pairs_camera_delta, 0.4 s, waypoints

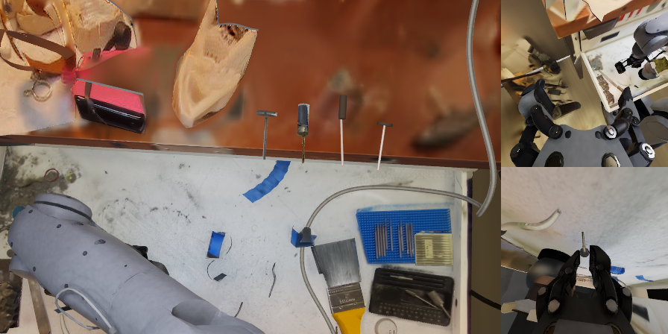R -152 185 983, 36 40 84, 19 -92 35, 16. L -560 140 682, 43 -58 70, 88 44 -18, 121. Camera 998, -9 -21 -97

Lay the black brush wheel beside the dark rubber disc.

R: position x=+0 y=+2 z=+0 rotation rx=-0.4 ry=+0.0 rz=+0.0 grip=-16
